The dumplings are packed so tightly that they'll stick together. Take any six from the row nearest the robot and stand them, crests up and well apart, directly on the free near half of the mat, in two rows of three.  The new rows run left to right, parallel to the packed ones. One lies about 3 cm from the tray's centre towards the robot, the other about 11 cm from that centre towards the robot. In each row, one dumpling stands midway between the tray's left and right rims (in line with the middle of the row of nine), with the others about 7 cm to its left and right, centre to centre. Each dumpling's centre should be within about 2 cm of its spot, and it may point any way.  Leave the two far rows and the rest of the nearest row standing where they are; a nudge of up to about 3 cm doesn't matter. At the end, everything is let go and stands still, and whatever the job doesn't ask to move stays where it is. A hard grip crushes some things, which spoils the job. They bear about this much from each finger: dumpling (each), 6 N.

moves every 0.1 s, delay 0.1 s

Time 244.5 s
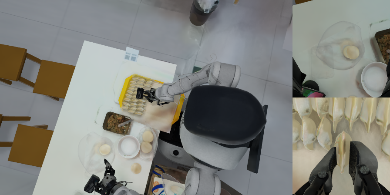C581 R500828307451587507515500599017e602784335 L437755202430556544552498585120e540765148

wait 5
R510499496
R520499492
R537500485
R549501480
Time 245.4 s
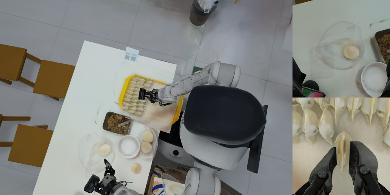C581 R505827305451587508515500599017e606783335 L437755202430556544552498585120e540765148

R555504477
R555507477e550481488
R548513481e547481483
R542519482
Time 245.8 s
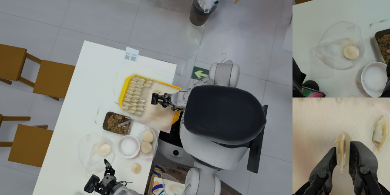C581 R526829296450586507515500599017e622776333 L437755202430556544552498585120e540765148

R527519490
R516519495
R507514499e512496485
R505511499e512497482
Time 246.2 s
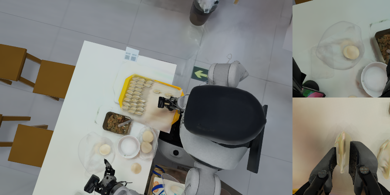C581 R532835293450587507514500599017e630773330 L437755202430556544552498585120e540765148

R503506501500501500512
R502503501501500500512
R501501501501500499508
R501502500
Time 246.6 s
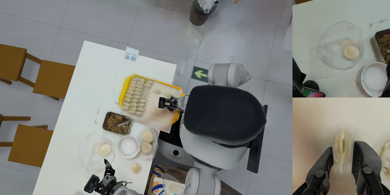C581 R533837294451587508515500599028e632772327 L437755202430556544552498585120e540765148

hold
hold
hold
hold
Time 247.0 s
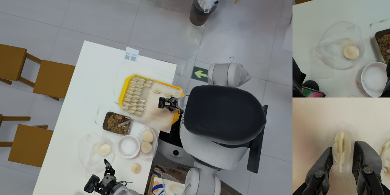C581 R533837294451587508515500599028e632772327 L437755202430556544552498585120e540765148

R499491500
R498482500
R483473502
R472471504499499501500e482515492
R456479507499497503500e470522491
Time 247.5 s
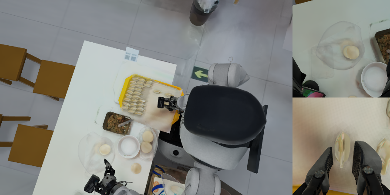C581 R529829294452588507513500599028e627775326 L437755202430556544552498585120e540765148

R450489510500496502500
R448498512501496501500
R447500512501496501500
R454502511501497501500
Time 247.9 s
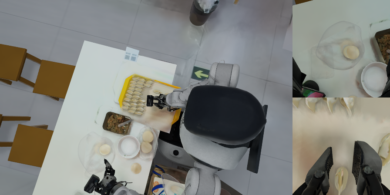C581 R510827297451587503506500600028e614783324 L437755202430556544552498585120e540765148

R461501509500498501500
R472501506500498501500
R479501506
R489501503
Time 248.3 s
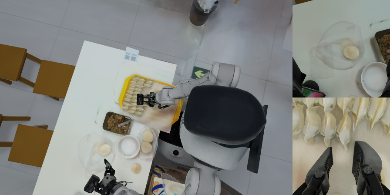C581 R498828299450587501503500600028e603787324 L437755202430556544552498585120e540765148

R495500502
hold
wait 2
R496507501
R493515501
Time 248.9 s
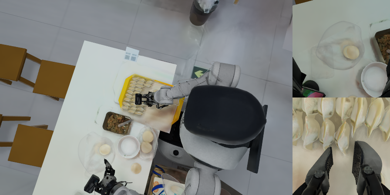C581 R496829299450586502503500600028e601787323 L437755202430556544552498585120e540765148

R492519501
R493518501
R495513501
R496509501
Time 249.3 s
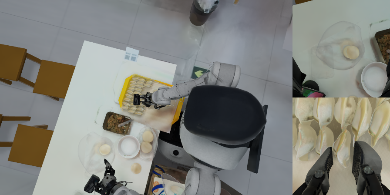C581 R493836300450587502503500600028e599787322 L437755202430556544552498585120e540765148

R497505501500500500490
R499502501500500500490
R500500500500500500493
hold
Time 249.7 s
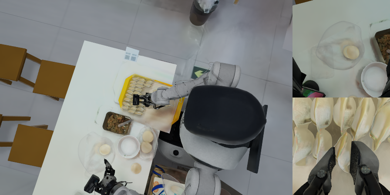C581 R493837300450587502503500600020e599787322 L437755202430556544552498585120e540765148

R503495500
R507490500
R511479500
R513472500
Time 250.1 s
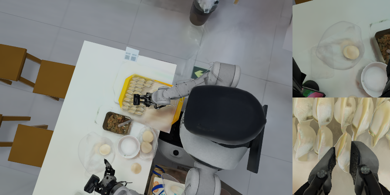C581 R495833300450587502503500600020e600787323 L437755202430556544552498585120e540765148

R508480499
R503493499
Re499499505
hold
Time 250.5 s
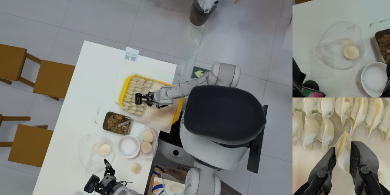C581 R497828300450587502503500600020e601787324 L437755202430556544552498585120e540765148

hold
hold
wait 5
R508499500
R516498501
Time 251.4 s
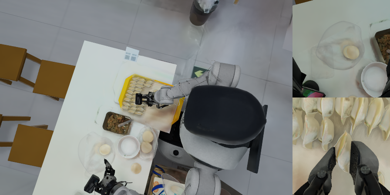C581 R498828300450586502503500600020e604786325 L437755202430556544552498585120e540765148

R530502501
R538505501
R534514501
R525521501
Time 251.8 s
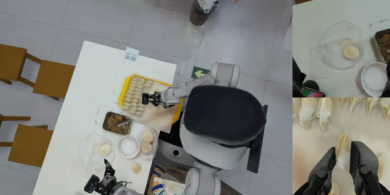C581 R509829300449586501503500600020e613783328 L437755202430556544552498585120e540765148

R515520501
R509517501
R503511502
R502509502
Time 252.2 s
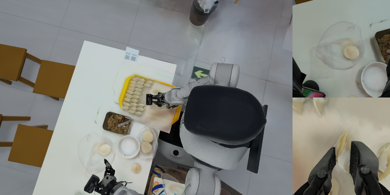C581 R513835300449586501503500600020e618781328 L437755202430556544552498585120e540765148

R501505501500500499510
R501503501500500499510
R500501501500500500507
hold
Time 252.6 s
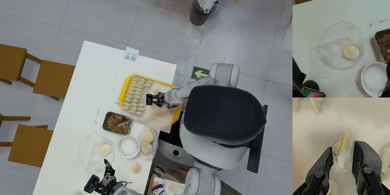C581 R513836300450587501503500600029e618781328 L437755202430556544552498585120e540765148

hold
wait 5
R499490500
R498479499
R481471494500505501500
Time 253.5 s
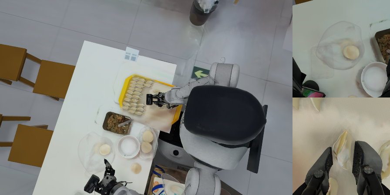C581 R514833300451587501503500600029e615782326 L437755202430556544552498585120e540765148

R467471487500509501500
R459483482499509502500
R460497482499508501500
R471504487500506500500
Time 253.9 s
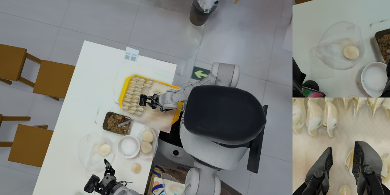C581 R502827296451587507514500599029e605786320 L437755202430556544552498585120e540765148

R477502490500505501500
R488501495e491502486
R495499497e498501491
hold
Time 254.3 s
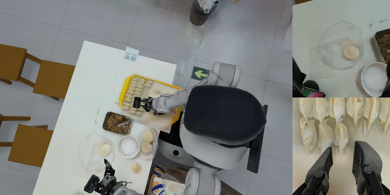C581 R495828293451587510520500598029e598788313 L437755202430556544552498585120e540765148

hold
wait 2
R496508500
R492517501
R492519501
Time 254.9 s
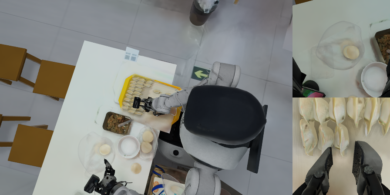C581 R494831293451587510520500598029e597789313 L437755202430556544552498585120e540765148

R492517502
R494512501
R495509502
R496504501500501500488e499500493
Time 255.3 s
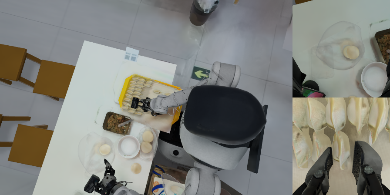C581 R491837293451587510520500598029e596789312 L437755202430556544552498585120e540765148

R498501500500501500488e500500493
R500500499500501500492
hold
R503495499
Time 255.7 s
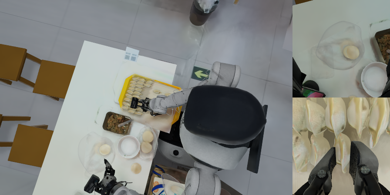C581 R491837293451587511521500598019e596789310 L437755202430556544552498585120e540765148

R507490498
R510478497
R512470496
R507479497
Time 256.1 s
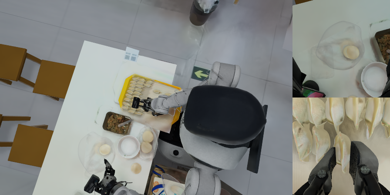C581 R495830293452587511521499598019e598788310 L437755202430556544552498585120e540765148

R502492498e504499496
Re503500495
hold
hold
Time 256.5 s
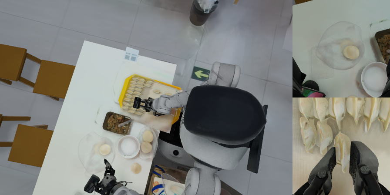C581 R495829292452587511521500598019e599788309 L437755202430556544552498585120e540765148

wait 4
R506500497
R513499494
R524500487499493500500
R531500483499486499500
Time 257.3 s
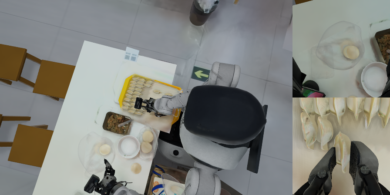C581 R499827290450586509518500598019e604787310 L437755202430556544552498585120e540765148

R535501483500483499500e532491512
R533500483500483500500e532490512
R535503483500483499500
R535504483500483499500
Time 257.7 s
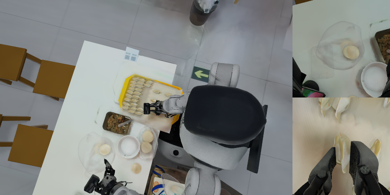C581 R512828284450586497494500600019e615784317 L437755202430556544552498585120e540765148

R534507483500483499500
R534509483500482499500
R528514487500485499500
R523517490500489499500
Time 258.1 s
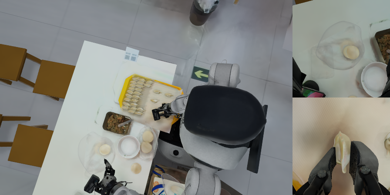C581 R524831277452586485471500596019e622779325 L437755202430556544552498585120e540765148

R514516495500494499500
R509514497
R504510499
R503508499
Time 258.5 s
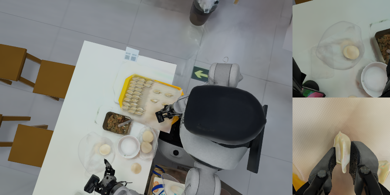C581 R527835276453586483466500594019e624778328 L437755202430556544552498585120e540765148

R502504499500500499512
R502502499500500499512
R502501499500500500508
hold
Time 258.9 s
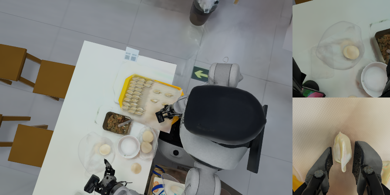C581 R527836276453587483466500594029e624778328 L437755202430556544552498585120e540765148

R502501499
R501501500
hold
R500496500
R499490500
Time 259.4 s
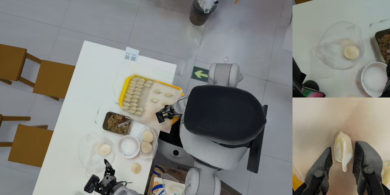C581 R528836276453587483466500594030e624778328 L437755202430556544552498585120e540765148

R495482501
R491477502
R482478503500504501500
R475481506500508501500
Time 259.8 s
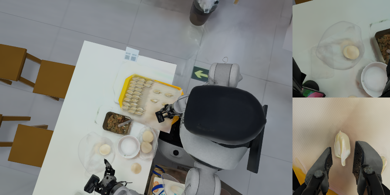C581 R526829276454587484467500595030e622779326 L437755202430556544552498585120e540765148

R471487507499513502500
R470492508500517502500
R472498507500518500500
R471499506499518500500
